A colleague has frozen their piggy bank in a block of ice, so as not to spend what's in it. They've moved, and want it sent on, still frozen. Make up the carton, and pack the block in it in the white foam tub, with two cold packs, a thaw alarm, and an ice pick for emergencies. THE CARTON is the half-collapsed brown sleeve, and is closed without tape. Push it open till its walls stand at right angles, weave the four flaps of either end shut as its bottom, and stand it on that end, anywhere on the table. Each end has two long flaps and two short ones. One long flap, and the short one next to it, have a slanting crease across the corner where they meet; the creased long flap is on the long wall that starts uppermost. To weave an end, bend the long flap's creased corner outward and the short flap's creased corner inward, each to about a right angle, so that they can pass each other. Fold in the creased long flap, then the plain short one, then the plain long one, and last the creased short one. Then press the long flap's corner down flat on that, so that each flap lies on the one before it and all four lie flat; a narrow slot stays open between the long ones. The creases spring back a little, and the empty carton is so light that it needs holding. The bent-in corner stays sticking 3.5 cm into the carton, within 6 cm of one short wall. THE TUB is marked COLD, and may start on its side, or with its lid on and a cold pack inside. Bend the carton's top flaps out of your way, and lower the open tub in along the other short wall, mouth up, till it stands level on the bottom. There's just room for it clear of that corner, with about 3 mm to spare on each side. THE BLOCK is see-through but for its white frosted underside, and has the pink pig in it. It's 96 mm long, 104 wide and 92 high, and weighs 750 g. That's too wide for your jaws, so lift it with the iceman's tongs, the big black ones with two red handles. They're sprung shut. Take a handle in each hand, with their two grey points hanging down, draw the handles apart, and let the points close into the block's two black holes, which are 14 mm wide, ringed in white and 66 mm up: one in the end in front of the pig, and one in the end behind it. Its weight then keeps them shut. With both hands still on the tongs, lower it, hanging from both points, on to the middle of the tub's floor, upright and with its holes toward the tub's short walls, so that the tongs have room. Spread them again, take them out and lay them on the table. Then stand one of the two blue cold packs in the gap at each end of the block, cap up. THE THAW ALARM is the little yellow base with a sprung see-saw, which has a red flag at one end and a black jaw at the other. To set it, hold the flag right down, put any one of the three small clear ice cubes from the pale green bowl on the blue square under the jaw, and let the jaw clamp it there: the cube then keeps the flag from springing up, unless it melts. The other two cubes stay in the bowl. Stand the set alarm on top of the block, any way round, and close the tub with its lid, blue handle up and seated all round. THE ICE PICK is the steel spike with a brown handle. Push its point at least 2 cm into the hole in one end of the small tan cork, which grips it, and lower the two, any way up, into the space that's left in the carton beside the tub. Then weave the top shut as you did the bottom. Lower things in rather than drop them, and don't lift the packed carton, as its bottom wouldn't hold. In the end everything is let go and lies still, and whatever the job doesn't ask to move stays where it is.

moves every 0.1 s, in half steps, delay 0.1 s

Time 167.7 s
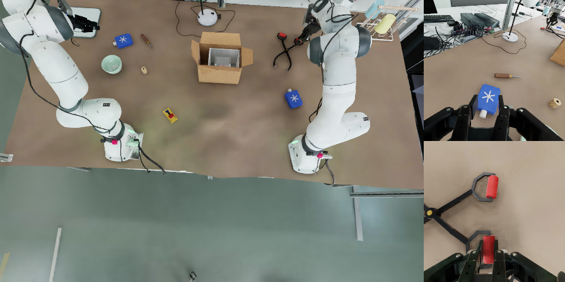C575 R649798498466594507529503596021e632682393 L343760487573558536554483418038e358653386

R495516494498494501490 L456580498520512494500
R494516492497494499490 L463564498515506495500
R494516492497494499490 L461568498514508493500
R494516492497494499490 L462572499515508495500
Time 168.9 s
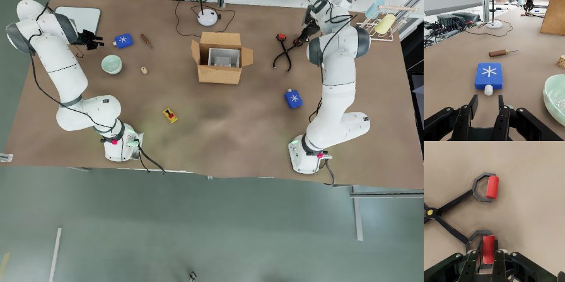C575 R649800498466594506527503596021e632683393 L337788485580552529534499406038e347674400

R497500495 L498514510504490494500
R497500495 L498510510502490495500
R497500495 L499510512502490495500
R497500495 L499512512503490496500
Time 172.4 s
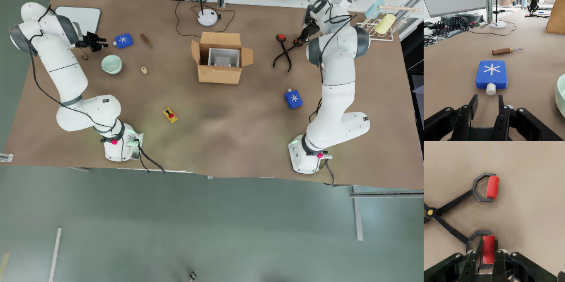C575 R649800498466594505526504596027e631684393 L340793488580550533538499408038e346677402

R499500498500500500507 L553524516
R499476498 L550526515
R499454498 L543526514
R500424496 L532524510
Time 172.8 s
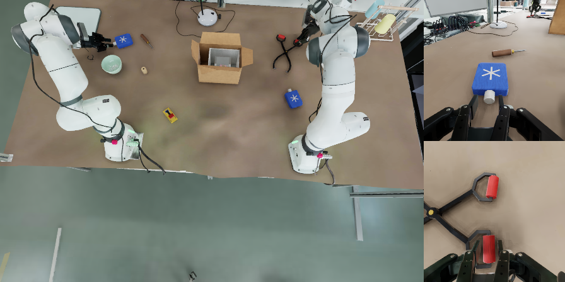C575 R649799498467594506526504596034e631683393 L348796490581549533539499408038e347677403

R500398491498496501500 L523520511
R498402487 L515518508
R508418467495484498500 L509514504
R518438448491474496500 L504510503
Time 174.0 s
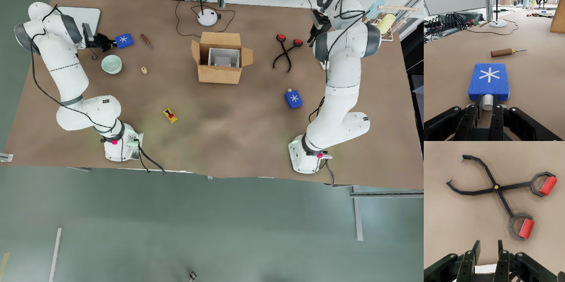C575 R661784477478595478475516596034e633674389 L351798491580549533539499408021e349677403

R509482421487450500506 L509432500496500500480
R498484429489456501500 L518406495488496499490
R489486434489460501500 L528386488481494498490
R486486451492470502500 L526406480484496499490
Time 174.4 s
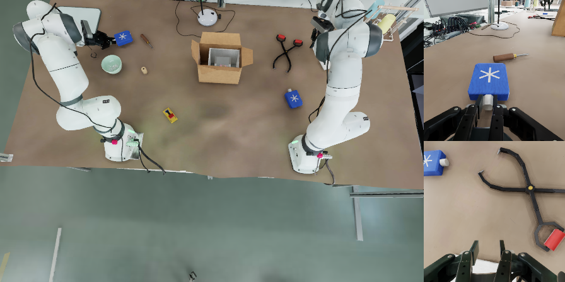C575 R664784467484593468454522586039e633672387 L352790494580549534541497409021e351673401

R482484451492470502500 L535408471479494499490
R481484449490470503500 L538414465472490498490
R478484444488466504500 L545410461467488497490
R481484454492472502500 L536424466472490498490
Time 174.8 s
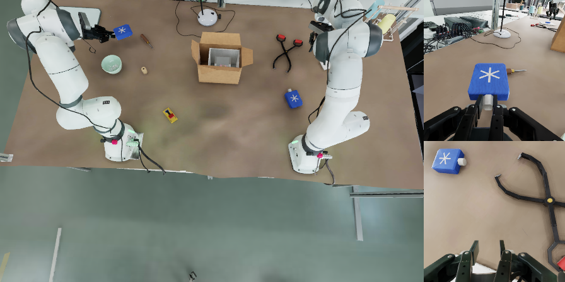C575 R661784461487591461443526578039e631670386 L357779493579551533545487412021e355664396

R479484455491472505500 L537418468472490498490
R479484450491470505500e510464475 L539414467470490499490
R478484444489466505500e514464475 L543408465468488498490
R481484454491472505500 L534422469475490499490
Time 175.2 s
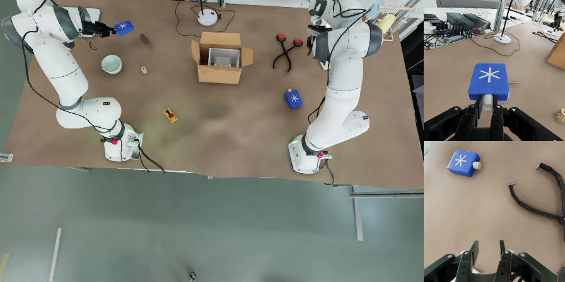C575 R659784455492589454433529568039e630668385 L363769491579553532550475417021e359656390

R481482454490472507500 L536418468475490499490
R483480453490470507500 L536416466472488498490
R484480450488468508500 L539410467468486498490
R486482460490474507500e529470478 L532424470475490499490
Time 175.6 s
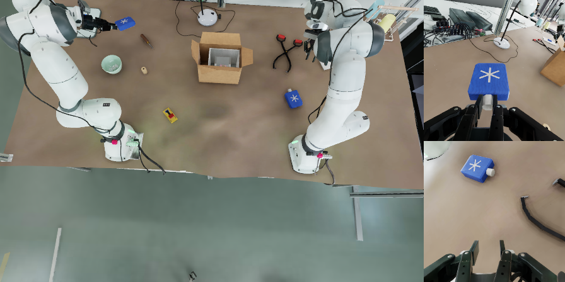C575 R656784448495586448424531557039e630666383 L369758489578555530555464425021e363650383

R484484459490472507500e532470479 L532418470475490499490
R481484458489470510500 L534416469472488498490
R483480453488468511500 L537410468468486498490
R487480462491474509500 L528424472476488501490
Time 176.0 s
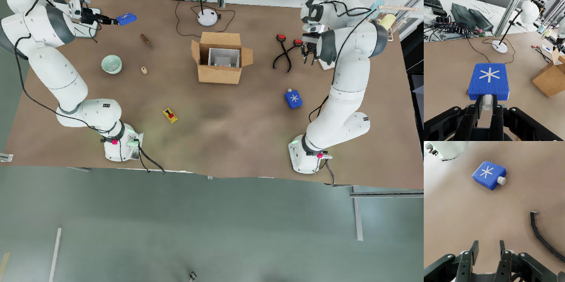C575 R653784442499581442416531545039e632665382 L375748487578557528558453434021e366645376

R483482466490474507500e527476482 L531420473476488501490
R478482466489472510500e529480485 L534418469473488500490
R473484464488470511500 L538410469469486500490
R482482473491476509500 L529424474476490501490
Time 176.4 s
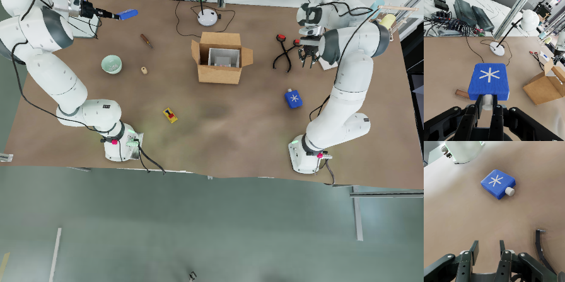C575 R649784437503577436410530532039e633664382 L380737485577559526562444444021e368641369

R480484479489474510500 L532422475475488499490
R474486480488472511500e530496498 L535420471472488498490
R468488481486470512500e533502503 L541414470468486498490
R475490490489476510500 L533428472476490501490
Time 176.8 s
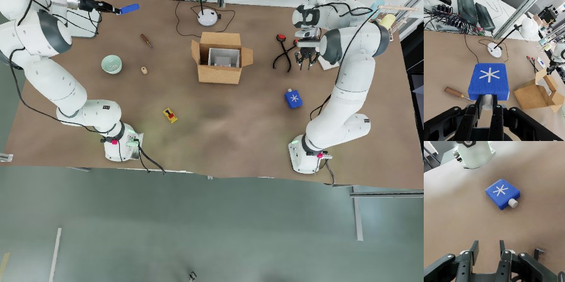C575 R644784432507572431406527519039e634664382 L386727484576560524564437456021e369638363

R474492498490476512500 L539426471475490499490
R471496501487474514500 L544426468472486498490
R465500502484470513500e539536527 L550426466469486500490
R456504507481468516500 L561428462466484499490
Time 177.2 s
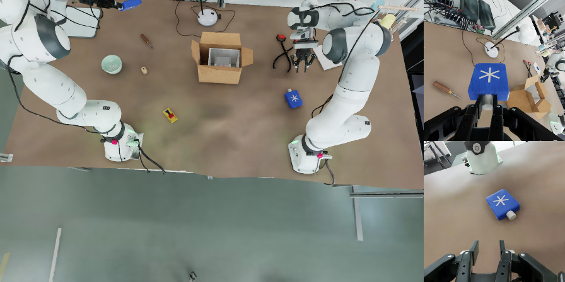C575 R639783428510567426403523507039e637666384 L393718482576561522565431469021e371637357

R454508510480470517500 L569430460466482499490
R458510515481472516500 L568438461467482501490
R458512515482472518500 L571450459468482503490
R457514513482472518500e549578543 L572460461468480503490
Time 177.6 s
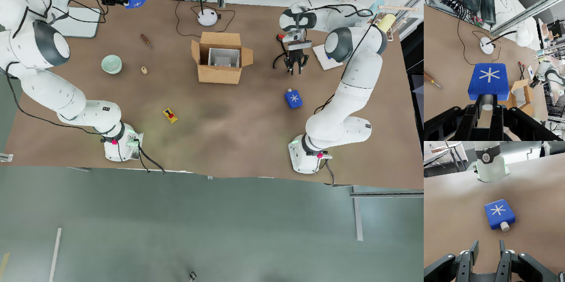C575 R631784425517559421402516491039e641672388 L405710478576563518565425487021e372635351

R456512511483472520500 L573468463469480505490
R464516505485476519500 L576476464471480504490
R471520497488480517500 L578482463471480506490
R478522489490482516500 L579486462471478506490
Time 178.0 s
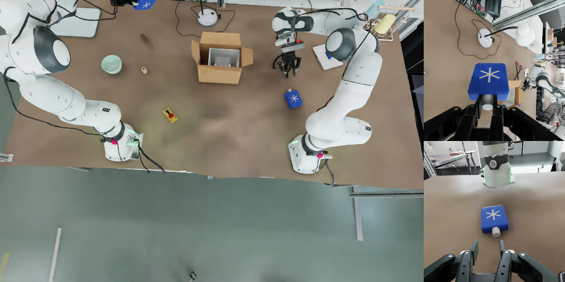C575 R624787422523551417403507477039e645680392 L419707474575564515564424505021e374635347

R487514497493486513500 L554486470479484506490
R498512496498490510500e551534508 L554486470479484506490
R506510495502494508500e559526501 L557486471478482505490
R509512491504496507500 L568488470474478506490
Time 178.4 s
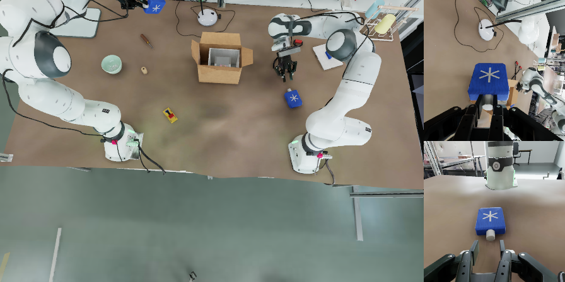C575 R623791418526548416404501471039e648685394 L430707470574566513563425520021e375634345

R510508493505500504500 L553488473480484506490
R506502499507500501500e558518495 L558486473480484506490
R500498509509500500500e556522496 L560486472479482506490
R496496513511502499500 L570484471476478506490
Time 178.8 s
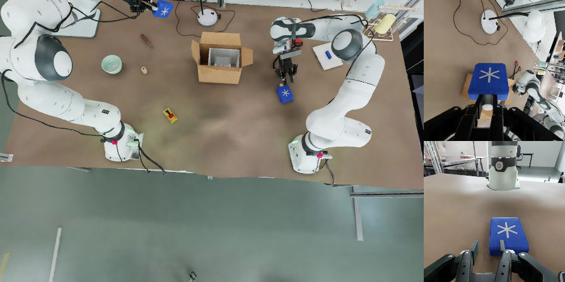C575 R624792415526547416405499470039e653688394 L441708467573568510561429534021e377634344

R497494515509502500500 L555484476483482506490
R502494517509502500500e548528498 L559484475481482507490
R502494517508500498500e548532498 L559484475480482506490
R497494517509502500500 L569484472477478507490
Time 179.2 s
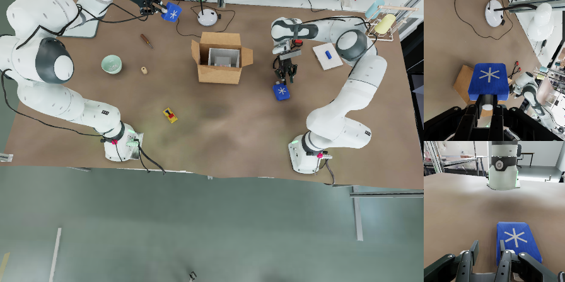C575 R624792415527547416405499469039e657690394 L453708463572569509558434547021e378634344

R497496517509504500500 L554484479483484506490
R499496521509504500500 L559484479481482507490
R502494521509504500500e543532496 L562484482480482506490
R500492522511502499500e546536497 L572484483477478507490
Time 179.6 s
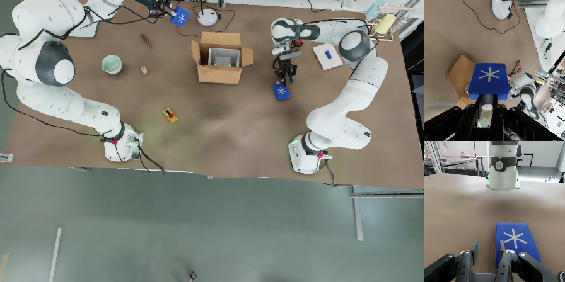C575 R624792414527547416405499469039e660693394 L464708458571571507554440559021e380634343

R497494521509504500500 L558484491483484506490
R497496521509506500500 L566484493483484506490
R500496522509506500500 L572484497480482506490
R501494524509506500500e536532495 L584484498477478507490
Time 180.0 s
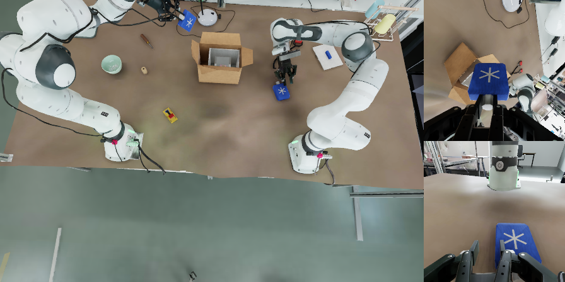C575 R624792414527546416405499469039e663696394 L473708453569572506549448570021e381634343

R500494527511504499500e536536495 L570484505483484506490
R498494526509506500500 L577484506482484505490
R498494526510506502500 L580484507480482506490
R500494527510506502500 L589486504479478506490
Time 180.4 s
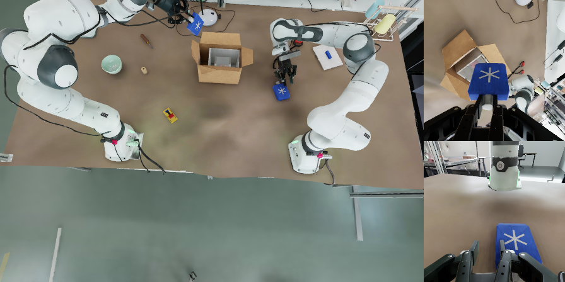C575 R624792414528546416405499468039e665699394 L484708450567574503543457579021e384635345

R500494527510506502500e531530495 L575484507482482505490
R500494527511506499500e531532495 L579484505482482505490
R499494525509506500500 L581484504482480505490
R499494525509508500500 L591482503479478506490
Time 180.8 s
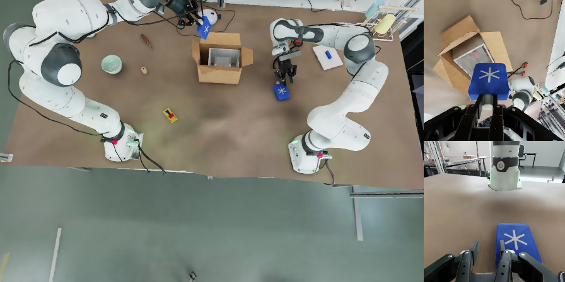C575 R624792414528546416405499468039e666701394 L495708447566575502536467587021e387635349

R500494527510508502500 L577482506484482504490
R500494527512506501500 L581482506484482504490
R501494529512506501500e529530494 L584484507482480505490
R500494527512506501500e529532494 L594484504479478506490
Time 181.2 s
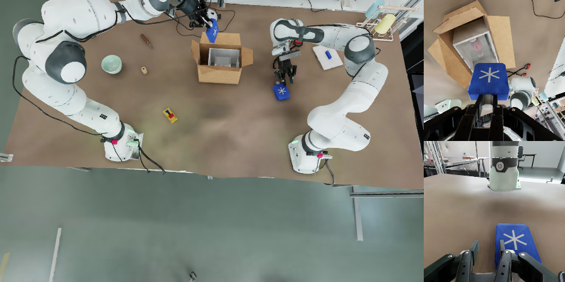C575 R624792414528546416405499468039e667703394 L506708443564577500528477593021e390637353

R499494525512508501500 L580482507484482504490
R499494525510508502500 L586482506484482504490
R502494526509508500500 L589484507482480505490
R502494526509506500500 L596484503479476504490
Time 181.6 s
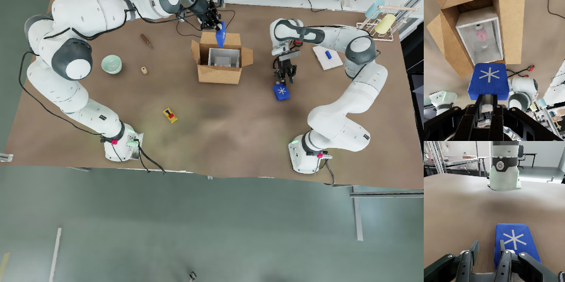C575 R624792414528546416405498468039e668704394 L517708440562578497520487597021e394639357

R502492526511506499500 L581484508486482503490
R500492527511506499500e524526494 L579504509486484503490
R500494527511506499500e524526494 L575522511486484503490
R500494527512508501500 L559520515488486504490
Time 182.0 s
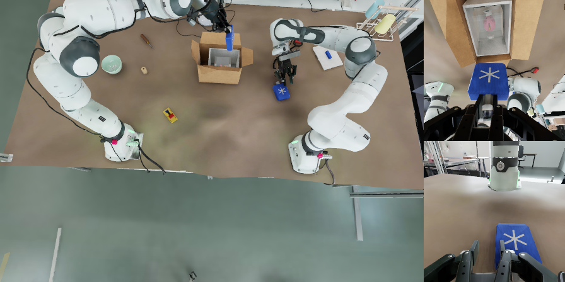C575 R624792414529546416405499467039e669705394 L528710437562579495512497599021e399641362

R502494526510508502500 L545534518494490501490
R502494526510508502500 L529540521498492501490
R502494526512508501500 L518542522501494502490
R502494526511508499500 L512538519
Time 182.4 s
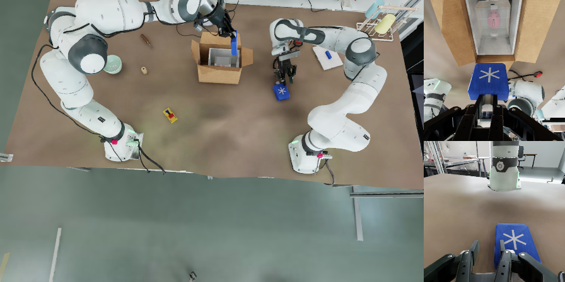C575 R623792414528546416405498468039e669706394 L533718437561579494508501600021e403644366

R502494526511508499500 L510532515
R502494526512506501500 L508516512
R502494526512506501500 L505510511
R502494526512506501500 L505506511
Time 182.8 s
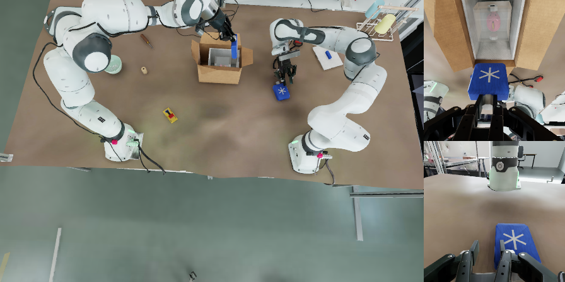C575 R623792414528546416405499468039e669706394 L533724438561579494507502600021e404645368

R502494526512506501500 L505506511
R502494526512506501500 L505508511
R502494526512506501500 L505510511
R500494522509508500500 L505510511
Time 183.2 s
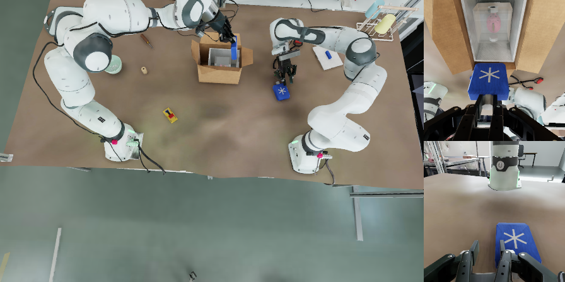C575 R624792415528548417405500468039e670707394 L533727438561579495506502600021e405646369

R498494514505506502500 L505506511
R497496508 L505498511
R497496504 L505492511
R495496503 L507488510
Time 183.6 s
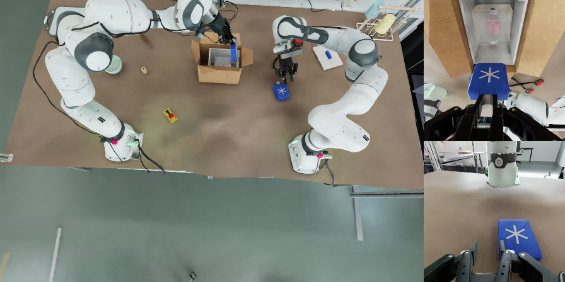C575 R624792417525550417404500471039e672708393 L533729438560580495506502600021e405646369

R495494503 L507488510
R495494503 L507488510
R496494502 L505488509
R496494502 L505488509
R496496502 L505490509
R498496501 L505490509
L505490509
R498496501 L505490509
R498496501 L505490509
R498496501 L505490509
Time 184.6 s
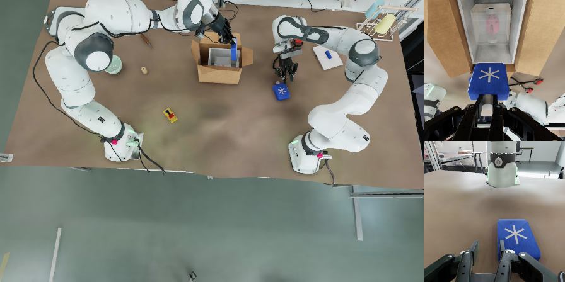C575 R624792417525550417404500471039e672708393 L533728438561579496506501600021e405646369

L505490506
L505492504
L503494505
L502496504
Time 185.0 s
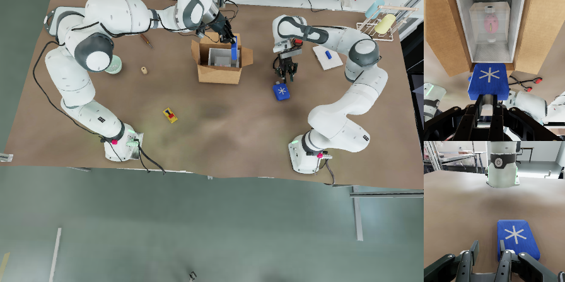C575 R624791417525550417404500471039e671708393 L534728439561579496506500600021e405646369

L502496504
R496486509 L495508503502498499490
R492472520 L489520501501496497490
R474466533 L487542500
R460466545500502500500 L487562496501496497490
R440478549 L495570496
R424488550498506501500 L506570495
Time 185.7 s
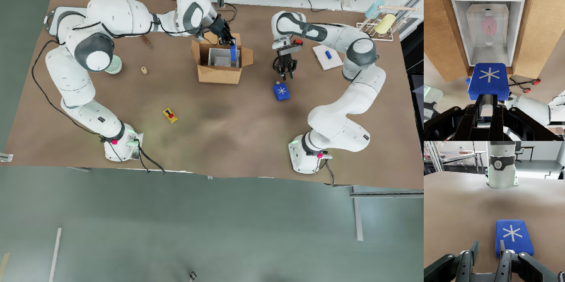C575 R620787422526551418404501470039e666708395 L533734439562579499505498600021e406647370

R415498545496506502500 L521556494
R416506543495508503500 L533542494
R438520527493508504500 L529534496
R459530516493508504500 L524530499
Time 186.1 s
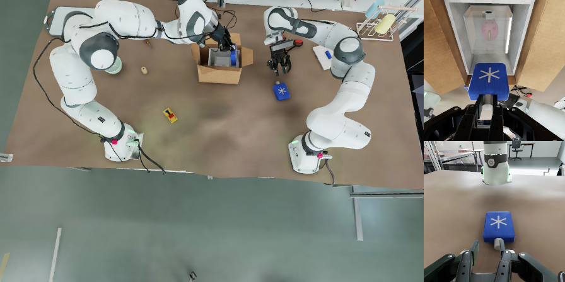C575 R609788428526552419404503471039e655711399 L535743438562579499504498600021e408649373

R479524506493508504500 L520528503
R491512505494506505500 L513530504
R498500505496506505500 L513530504500500500490
R498492505498504505500 L513532504
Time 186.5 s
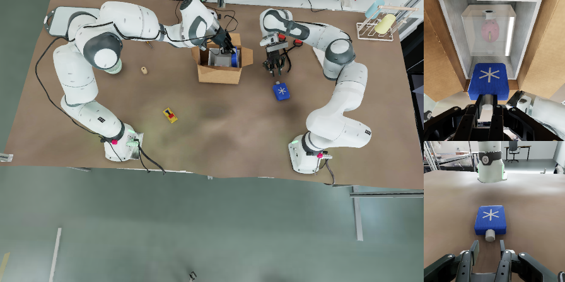C575 R607793428525550417404502473039e650715400 L536748438561579499504498600021e410651374

R498488505 L514540502500500504490
R497488504 L515550503499500507490
R496488502 L515562503501500511490
R496488502 L515572508500498513490
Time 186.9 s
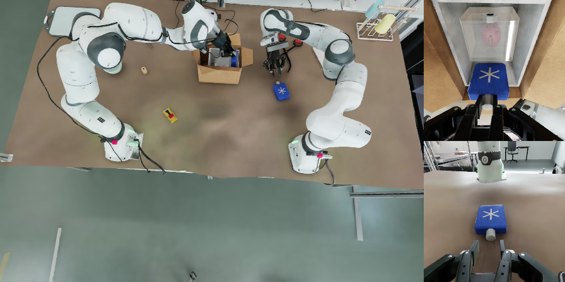C575 R607793429524550417404502474039e650715400 L536754437559581498505498600021e412654376

R496488502 L513572509500496513490
R496488502 L513566509501496511490
R496488502 L512556510499496507490
R497490504 L510538511
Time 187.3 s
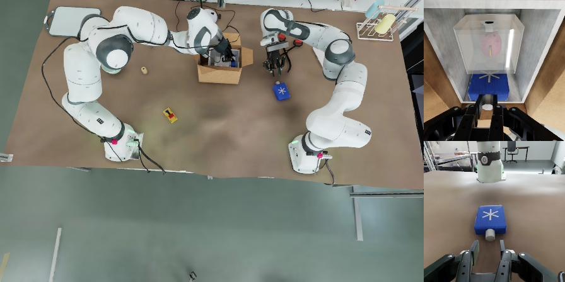C575 R606792429523550416403501474039e650715400 L537764437555583498506498600021e416658378

R500492504 L507530510
R505496504 L505524511
R504498503 L505522509
R504500503 L506520508
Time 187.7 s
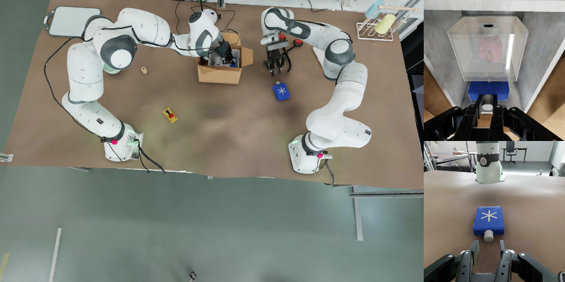C575 R606791429522550416403500475039e650715400 L537769437555584498505499600021e418660380

R504500503 L505520506
R504500503 L505520506
R504500503 L505522506
R504500503 L505520504
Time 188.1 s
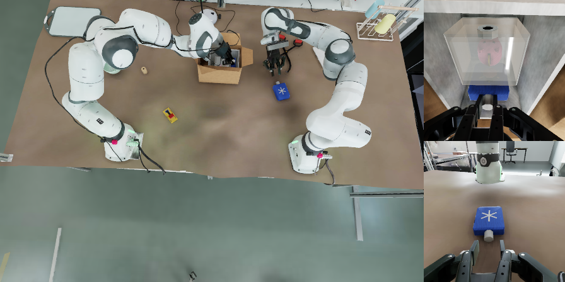C575 R606791429522550416403500475039e650715400 L537771438555584498504499600021e418661380

R504500503 L505516504
L505512504
L505508504
L505508504
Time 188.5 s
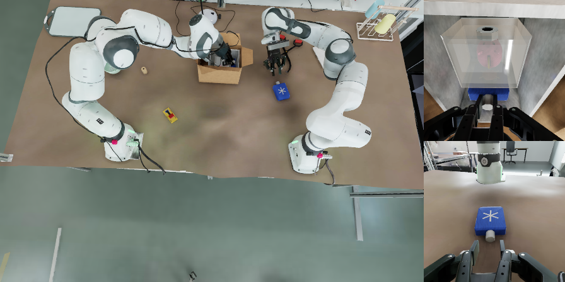C575 R607791429522550416403500475039e650714400 L537772438554584499504499600021e418662381

L505508504
R496502497 L504508503
L503508501
L500508500
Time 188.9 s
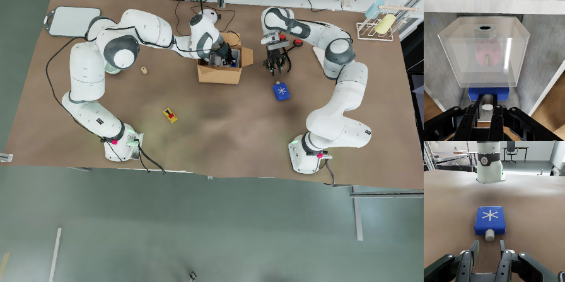C575 R606791429522550417403500474039e650714400 L538772438554584499504498600021e419662381

L499508498
L499508498
L499508498
L499508498
L499508498
L499508498
L499508498
R506508486 L499508498499500503516
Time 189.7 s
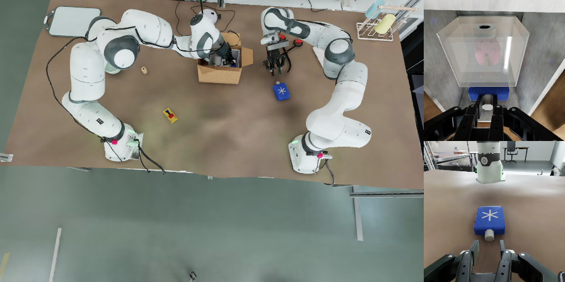C575 R606791429523550417403500474039e650714400 L538772439554584499504498600021e419662381

R510516475 L499508498501500502516
R515526459 L499508498501500502516
R517530446 L496506497499500503508
R519528445 L489484497
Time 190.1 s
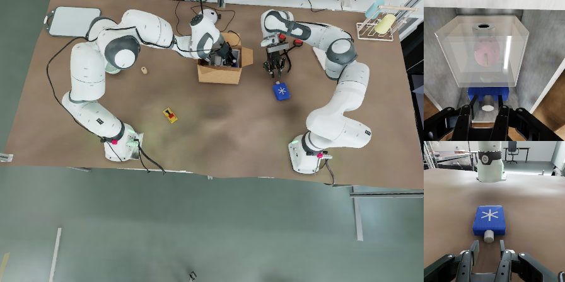C575 R607794425523550416404499473039e654714399 L539772439554584499504498600036e419662381

R516524447 L482464496
R510518459e539482489 L476436497
R507512470e525480492 L470406495
R503506480 L469400491
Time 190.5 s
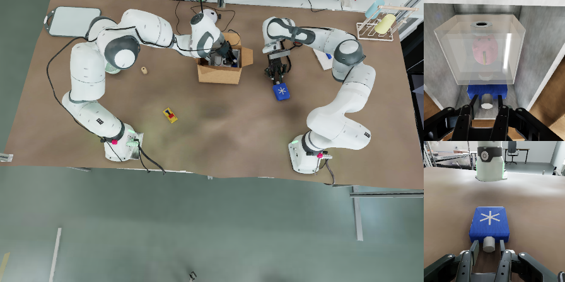C575 R610799418522549416404498474039e661713398 L539768440554584500504498600036e418661380

R502498490 L467392488
R498498496 L466390486
R496496497 L466390486
R496496500 L466414486
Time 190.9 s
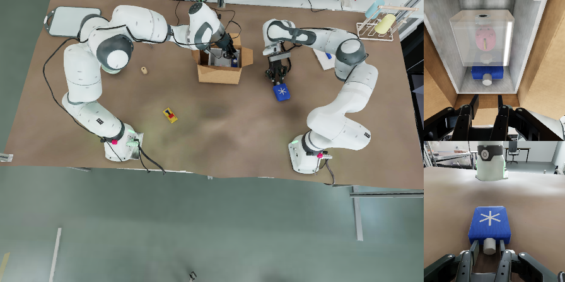C575 R610799417523550416404499473039e662712397 L538754440555584500504498600036e415656376

R496496500 L456416493502504504500
R496496500 L446418500504508503500
R496496500 L445430503505508504500
R496496500501504497460 L426444513509516504500
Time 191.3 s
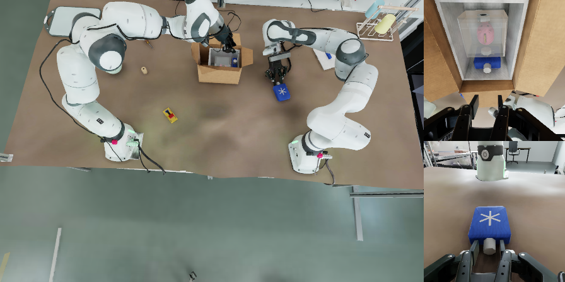C575 R610799417523550416404499473039e662712397 L535743442555584500505496600036e411651373

R496496500501504497460 L409460519514522506500
R496496500501504497462 L399474522517526507500
R494498501501504497477 L388484523519528506500
R494498501501504497479 L387486520519530506500
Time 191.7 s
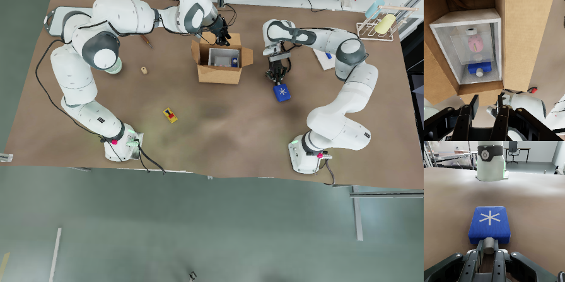C575 R611799417523549416404499473021e662711397 L526739449553585502515488598036e406649373

R494498501502504499479e498490501 L386488518519532506500
R494498501502504499479e498490501 L411486501513524504500
R495482503 L412486500513524503500
R496468502 L411486498514526502500
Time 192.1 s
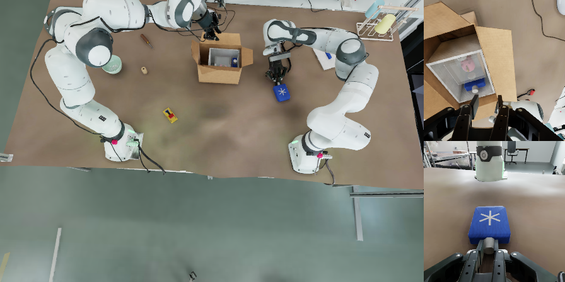C575 R610799417522549416403499474021e662710397 L513739456551586504527479594036e401647372

R496454502 L401486503517530503500
R498456501 L417484495512522501500
R498444501503506492490 L411484493512524501500
R498434501503512489490 L410484492514526502500
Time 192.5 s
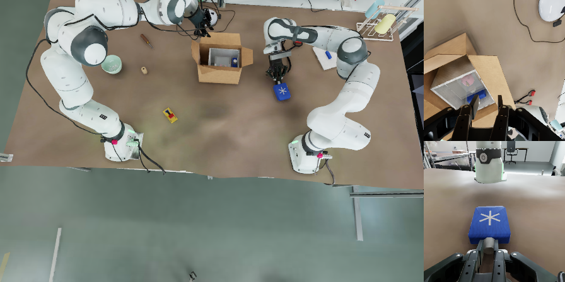C575 R610795417522550416403500475021e662707397 L503739461549587506539472588036e398645371

R496426500505516484490 L401484494516530501500
R497436499505512488490 L418484485512522501500
R499442498503514485490 L413484484512522501495
R498446496504518482490 L408484482514524502495
